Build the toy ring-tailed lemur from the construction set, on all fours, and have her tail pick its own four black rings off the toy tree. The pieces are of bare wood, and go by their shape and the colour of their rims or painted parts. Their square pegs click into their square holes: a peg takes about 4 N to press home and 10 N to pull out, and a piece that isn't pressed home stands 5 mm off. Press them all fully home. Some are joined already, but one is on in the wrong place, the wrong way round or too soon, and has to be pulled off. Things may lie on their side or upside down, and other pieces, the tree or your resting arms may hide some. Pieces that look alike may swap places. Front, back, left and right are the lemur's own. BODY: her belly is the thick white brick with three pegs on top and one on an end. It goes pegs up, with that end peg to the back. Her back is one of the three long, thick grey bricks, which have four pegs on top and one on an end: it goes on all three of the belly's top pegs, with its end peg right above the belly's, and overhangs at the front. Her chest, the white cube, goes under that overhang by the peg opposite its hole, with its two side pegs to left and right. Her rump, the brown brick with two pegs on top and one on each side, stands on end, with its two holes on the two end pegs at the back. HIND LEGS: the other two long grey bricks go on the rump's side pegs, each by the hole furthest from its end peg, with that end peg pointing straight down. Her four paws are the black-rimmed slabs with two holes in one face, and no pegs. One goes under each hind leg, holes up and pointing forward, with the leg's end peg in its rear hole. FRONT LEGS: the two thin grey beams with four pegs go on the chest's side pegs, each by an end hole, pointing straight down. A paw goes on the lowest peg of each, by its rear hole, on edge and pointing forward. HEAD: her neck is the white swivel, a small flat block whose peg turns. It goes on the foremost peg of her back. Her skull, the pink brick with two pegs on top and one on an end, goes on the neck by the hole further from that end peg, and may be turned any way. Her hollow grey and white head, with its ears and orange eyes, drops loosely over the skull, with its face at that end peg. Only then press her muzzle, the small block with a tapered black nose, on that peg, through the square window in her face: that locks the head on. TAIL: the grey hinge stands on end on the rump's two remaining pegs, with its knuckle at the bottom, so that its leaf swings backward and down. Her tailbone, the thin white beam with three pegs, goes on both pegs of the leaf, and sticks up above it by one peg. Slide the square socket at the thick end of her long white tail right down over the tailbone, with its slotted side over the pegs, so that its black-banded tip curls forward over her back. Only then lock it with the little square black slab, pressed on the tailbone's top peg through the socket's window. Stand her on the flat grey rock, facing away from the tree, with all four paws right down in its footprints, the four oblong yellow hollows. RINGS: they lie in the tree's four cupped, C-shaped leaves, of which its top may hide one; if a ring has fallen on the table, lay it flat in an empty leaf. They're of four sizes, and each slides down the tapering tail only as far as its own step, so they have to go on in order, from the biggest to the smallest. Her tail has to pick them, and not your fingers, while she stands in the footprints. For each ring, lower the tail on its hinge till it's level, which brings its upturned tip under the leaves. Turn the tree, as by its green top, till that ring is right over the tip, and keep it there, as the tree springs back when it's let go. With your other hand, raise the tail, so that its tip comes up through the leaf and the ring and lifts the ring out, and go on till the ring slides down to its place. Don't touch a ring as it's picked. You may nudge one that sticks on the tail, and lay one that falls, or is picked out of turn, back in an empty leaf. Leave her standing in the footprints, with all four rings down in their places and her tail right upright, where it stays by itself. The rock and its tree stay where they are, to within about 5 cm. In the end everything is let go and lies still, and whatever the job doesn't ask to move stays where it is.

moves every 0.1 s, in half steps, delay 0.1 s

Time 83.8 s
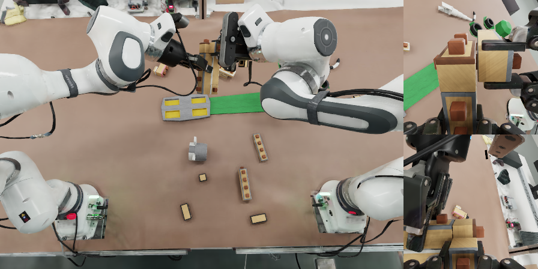C570 R510655375443566549506444583031e631592268 L506668363574567506560437451031e381593275

R498508501 L510482486
R501504497 L507486489499502498490
R503500497 L504490492
R506496494 L501494496500500500490
R506496494 L501494496
R506496494 L501494496
R506496494 L501494496
R506496494 L501494496
R506496494 L501494496
R506498494 L501496496
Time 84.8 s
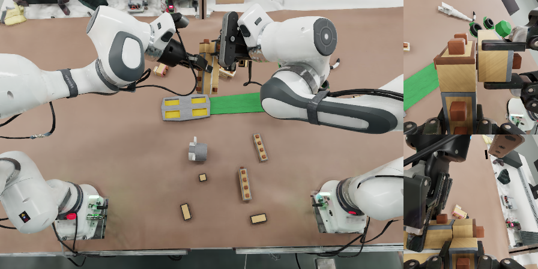C570 R510655375444567549506445583031e631592268 L506668363574567506560437451031e381593275

R506498494 L501496496
R507500495 L501498496
R505500496 L499498496
R505502496
